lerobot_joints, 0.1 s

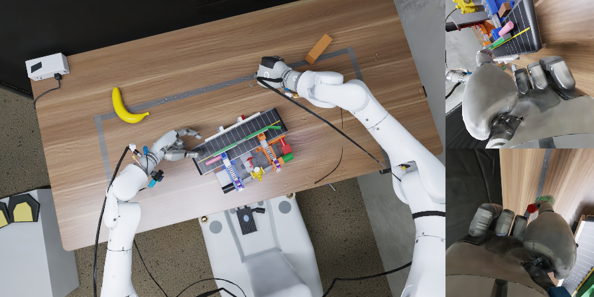R joints 4 -40 -58 -74 -66 38 26, 700 -162 144, 42 -42 -80, -70 -71 1, 19, tips -60 -149 228, -58 -176 228, -28 -145 132, -7 -147 129, 13 -153 122. L joints 35 54 25 -96 -22 20 -42, 530 137 158, -43 -75 -50, 79 -4 -62, 61, tips -73 133 219, -76 208 220, -33 152 123, -12 154 120, 8 159 113. Camera 404 98 1133, 10 -3 -99, -28 -96 0
{"right_j1.pos": 4.2, "right_j2.pos": -39.7, "right_j3.pos": -57.5, "right_j4.pos": -74.3, "right_j5.pos": -65.7, "right_j6.pos": 37.9, "right_j7.pos": 25.9, "right_grip.pos": 20, "right_thumb_x.pos": -60.0, "right_thumb_y.pos": -149.4, "right_thumb_z.pos": 228.5, "right_index_x.pos": -57.9, "right_index_y.pos": -176.3, "right_index_z.pos": 227.8, "right_middle_x.pos": -28.2, "right_middle_y.pos": -145.3, "right_middle_z.pos": 131.9, "right_ring_x.pos": -7.1, "right_ring_y.pos": -146.8, "right_ring_z.pos": 129.0, "right_little_x.pos": 12.7, "right_little_y.pos": -152.8, "right_little_z.pos": 121.9, "left_j1.pos": 35.0, "left_j2.pos": 53.9, "left_j3.pos": 25.3, "left_j4.pos": -96.3, "left_j5.pos": -22.2, "left_j6.pos": 20.5, "left_j7.pos": -42.3, "left_grip.pos": 63, "left_thumb_x.pos": -73.5, "left_thumb_y.pos": 133.3, "left_thumb_z.pos": 219.3, "left_index_x.pos": -75.9, "left_index_y.pos": 207.9, "left_index_z.pos": 220.4, "left_middle_x.pos": -32.6, "left_middle_y.pos": 151.7, "left_middle_z.pos": 122.7, "left_ring_x.pos": -11.7, "left_ring_y.pos": 153.7, "left_ring_z.pos": 120.4, "left_little_x.pos": 8.2, "left_little_y.pos": 159.4, "left_little_z.pos": 113.2}

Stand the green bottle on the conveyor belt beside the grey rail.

{"right_j1.pos": 7.3, "right_j2.pos": -45.5, "right_j3.pos": -56.5, "right_j4.pos": -80.4, "right_j5.pos": -63.0, "right_j6.pos": 47.6, "right_j7.pos": 22.5, "right_grip.pos": 0, "right_thumb_x.pos": -60.0, "right_thumb_y.pos": -149.3, "right_thumb_z.pos": 228.5, "right_index_x.pos": -57.9, "right_index_y.pos": -176.3, "right_index_z.pos": 227.9, "right_middle_x.pos": -28.2, "right_middle_y.pos": -145.3, "right_middle_z.pos": 131.9, "right_ring_x.pos": -7.1, "right_ring_y.pos": -146.8, "right_ring_z.pos": 129.0, "right_little_x.pos": 12.7, "right_little_y.pos": -152.8, "right_little_z.pos": 121.9, "left_j1.pos": 35.0, "left_j2.pos": 53.9, "left_j3.pos": 25.3, "left_j4.pos": -96.3, "left_j5.pos": -22.2, "left_j6.pos": 20.5, "left_j7.pos": -42.3, "left_grip.pos": 65, "left_thumb_x.pos": -73.4, "left_thumb_y.pos": 134.0, "left_thumb_z.pos": 219.2, "left_index_x.pos": -75.7, "left_index_y.pos": 207.4, "left_index_z.pos": 220.4, "left_middle_x.pos": -32.7, "left_middle_y.pos": 151.8, "left_middle_z.pos": 122.5, "left_ring_x.pos": -11.7, "left_ring_y.pos": 153.7, "left_ring_z.pos": 120.4, "left_little_x.pos": 8.2, "left_little_y.pos": 159.4, "left_little_z.pos": 113.2}
